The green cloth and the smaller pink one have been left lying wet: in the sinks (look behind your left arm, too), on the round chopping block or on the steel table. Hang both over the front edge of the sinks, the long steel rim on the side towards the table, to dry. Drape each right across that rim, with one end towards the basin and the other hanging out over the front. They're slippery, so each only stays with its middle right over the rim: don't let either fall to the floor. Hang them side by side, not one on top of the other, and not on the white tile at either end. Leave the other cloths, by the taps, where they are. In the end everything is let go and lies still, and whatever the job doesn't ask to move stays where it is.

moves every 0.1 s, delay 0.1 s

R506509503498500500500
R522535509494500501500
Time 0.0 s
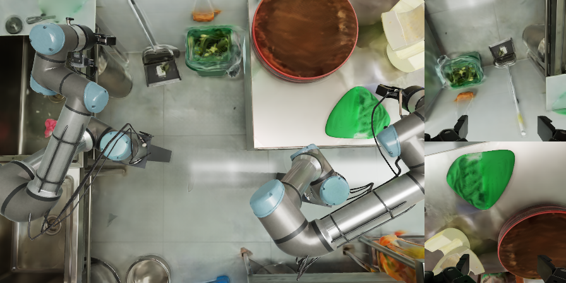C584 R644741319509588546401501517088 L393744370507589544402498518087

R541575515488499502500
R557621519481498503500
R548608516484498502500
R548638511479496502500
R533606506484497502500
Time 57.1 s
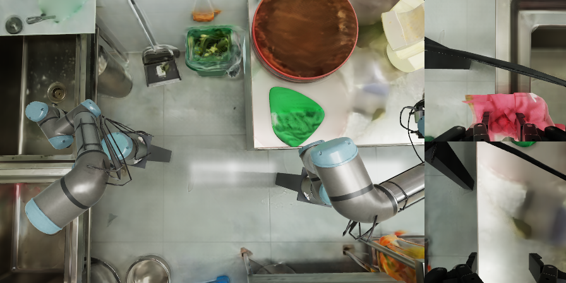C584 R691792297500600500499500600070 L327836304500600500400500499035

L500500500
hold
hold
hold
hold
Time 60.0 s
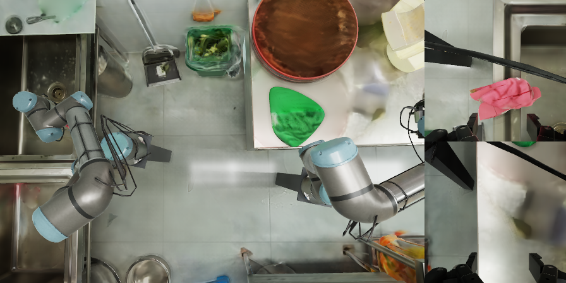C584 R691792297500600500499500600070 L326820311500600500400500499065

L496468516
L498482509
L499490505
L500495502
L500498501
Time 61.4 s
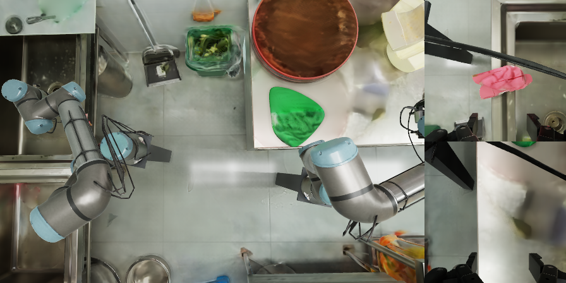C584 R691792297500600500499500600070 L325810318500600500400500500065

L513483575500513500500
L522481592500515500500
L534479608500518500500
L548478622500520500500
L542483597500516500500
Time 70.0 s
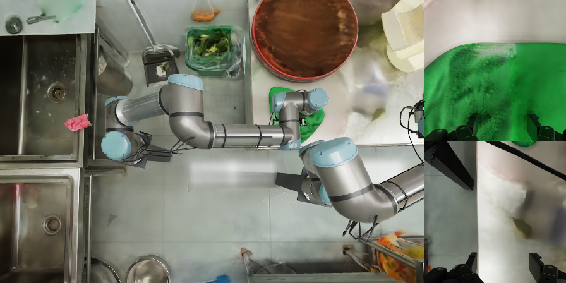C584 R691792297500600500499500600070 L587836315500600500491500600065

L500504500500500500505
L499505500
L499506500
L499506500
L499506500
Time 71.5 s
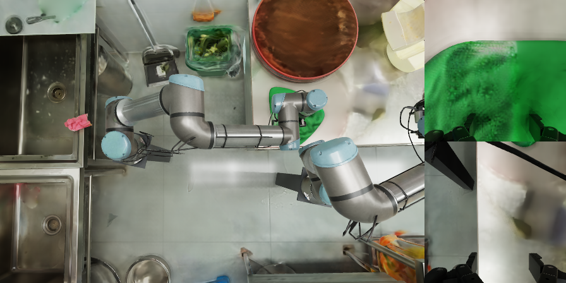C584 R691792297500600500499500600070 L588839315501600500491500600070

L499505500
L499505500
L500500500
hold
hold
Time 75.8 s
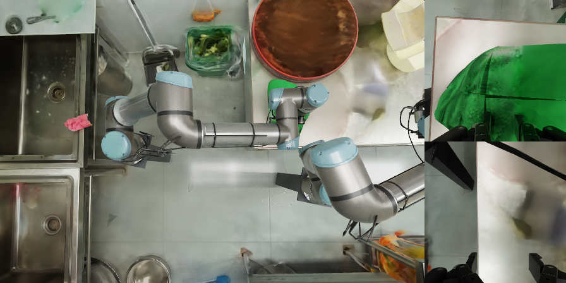C584 R691792297500600500499500600070 L580818314500600500491500600032

L450428499
L448429499
L447430500
L459446500
L471463500
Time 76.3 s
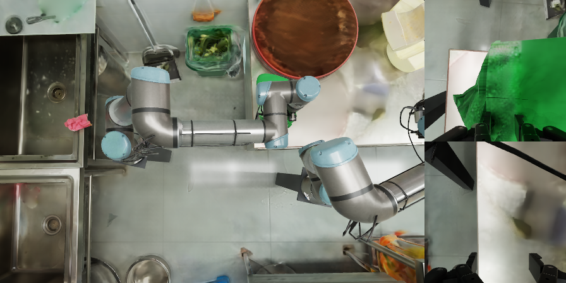C584 R691792297500600500499500600070 L566797314500600500491500600032

L483478501
L491488501
L495493501
L497496501
L498497501
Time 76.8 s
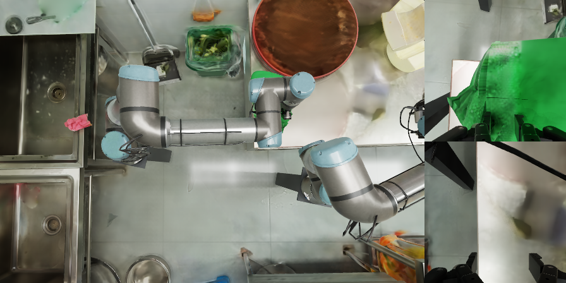C584 R691792297500600500499500600070 L561790315500600500491500600032

hold
hold
hold
hold
hold
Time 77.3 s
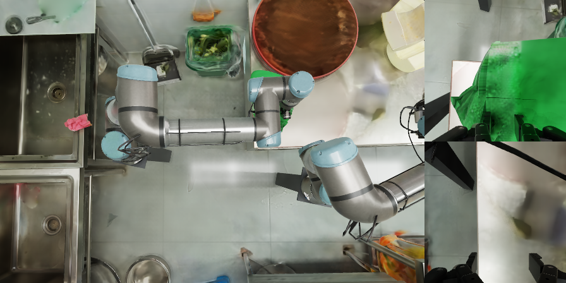C584 R691792297500600500499500600070 L560789315500600500491500600032

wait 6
L499501504
L493501516
L484501534
L471502558
L454502581
L437501603500501499490
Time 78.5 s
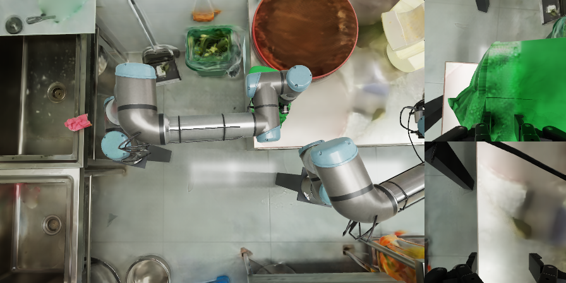C584 R691792297500600500499500600070 L557791322500600500491500600032

L446501585
L430501597
L412502608
L425502588
L403503600500501500490
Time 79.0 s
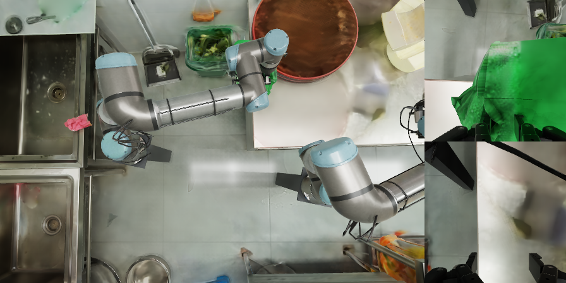C584 R691792297500600500499500600070 L540791352501600500492500600032

L425502573
L400503586
L421502564
L390503578
L413502559
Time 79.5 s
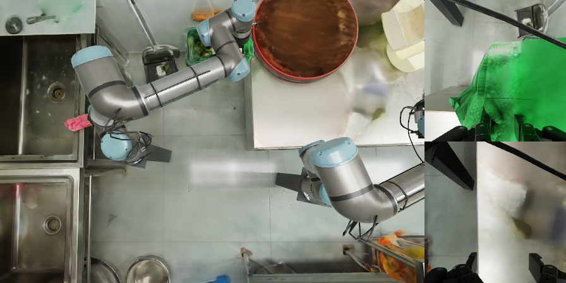C584 R691792297500600500499500600070 L515793379500600500493500600032

L380504570500501500490
L405503552
L371505559
L399504542
L364506546500502500490
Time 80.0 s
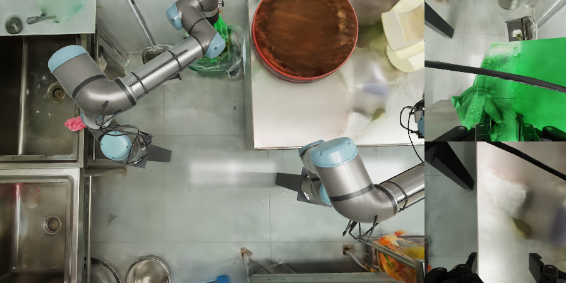C584 R691792297500600500499500600070 L485794399500600500493500600032

L394504532
L360506532
L391505521
L359507517
L391505509
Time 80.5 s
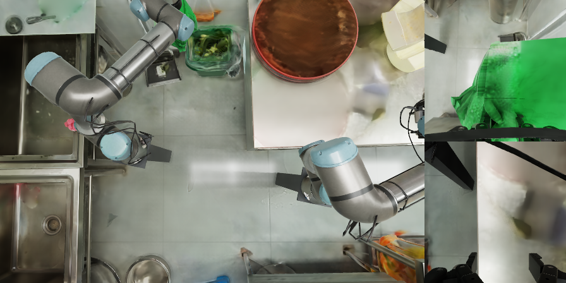C584 R691792297500600500499500600070 L449796412500600500495500600032

L360508502500501500490
L393506498
L365508487
L396506487
L371508474
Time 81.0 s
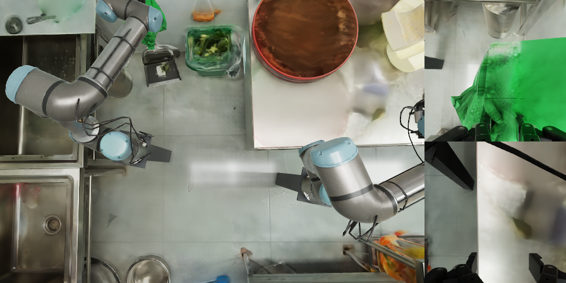C584 R691792297500600500499500600070 L412798415500600500496500600031

L402506477
L380508463500501500490
L366510448
L391509455
L383510441500502500490
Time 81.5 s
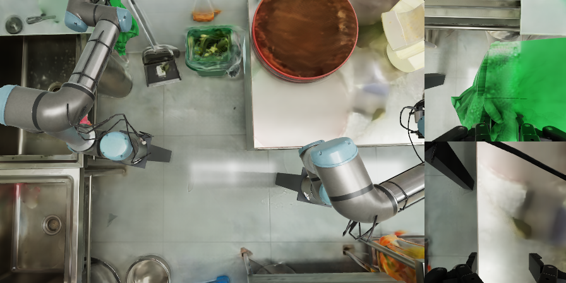C584 R691792297500600500499500600070 L377801408500600500496500600031

L384511431
L410509442
L409510433
L414510428
L417511422
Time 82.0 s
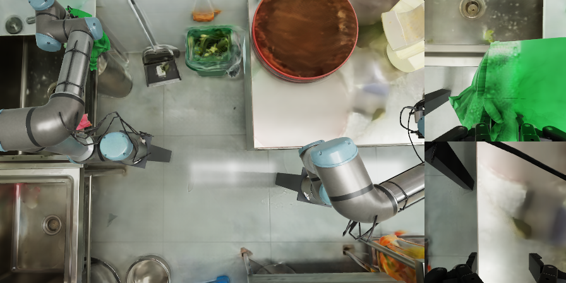C584 R691792297500600500499500600070 L344804391500600500498500600031

L424510421500501500490
L436509427
L450508438
L465505454
L479503469
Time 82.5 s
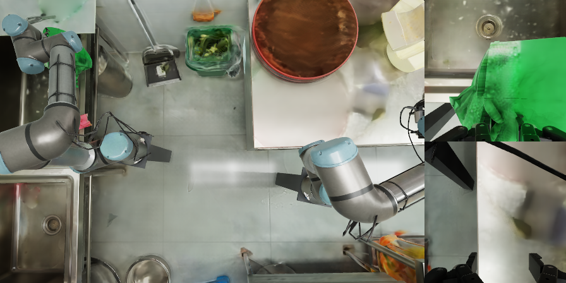C584 R691792297500600500499500600070 L322807371500600499498501600031

L488502482
L494501490
L497500495
L499500497
L500499498
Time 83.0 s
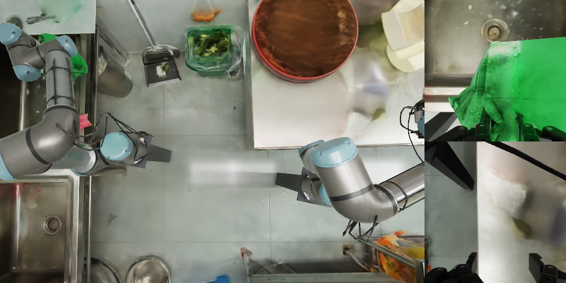C584 R691792297500600500499500600070 L317808366500600499499501600031

hold
hold
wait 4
L500506502
L500512504
L500517506
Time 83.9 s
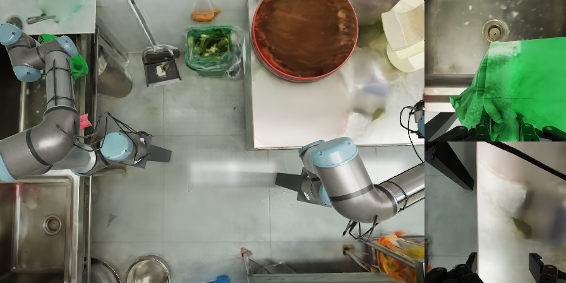C584 R691792297500600500499500600070 L317808365500600500499500600031

L500522508
L501521508
L501522508
L501522508
L501523508
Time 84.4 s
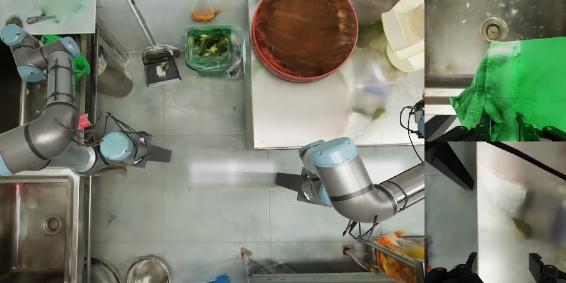C584 R691792297500600500499500600070 L318813367500600500499500600031

L500524509
L500525509
L500525509
L500524509
L501521507
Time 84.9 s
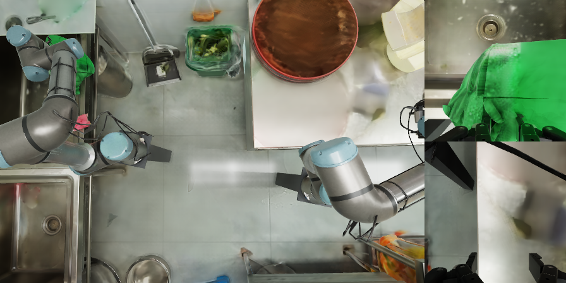C584 R691792297500600500499500600070 L318820370500600500499500600031

L501520507
L501519506
L500518506
L500517506
L500516506
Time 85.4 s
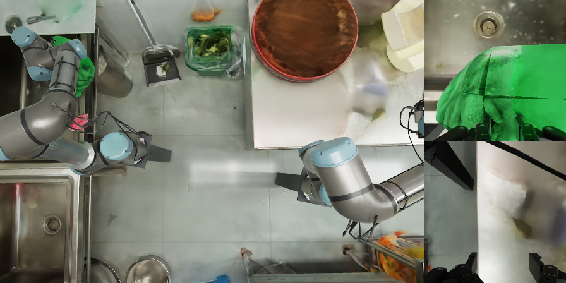C584 R691792297500600500499500600070 L318826371500600500499500600031

L500514505
L501513505
L501512504
L501511504
L500510503
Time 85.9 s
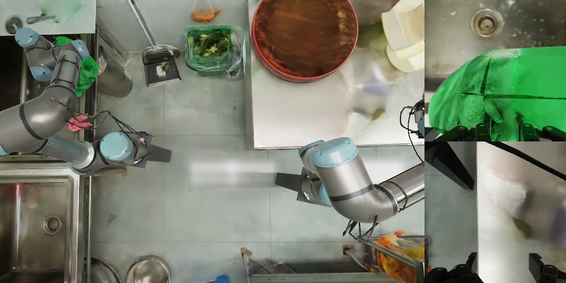C584 R691792297500600500499500600070 L318830373500600500499500600031

L500509503
L500508503
L500508503
L500507503
L500507502
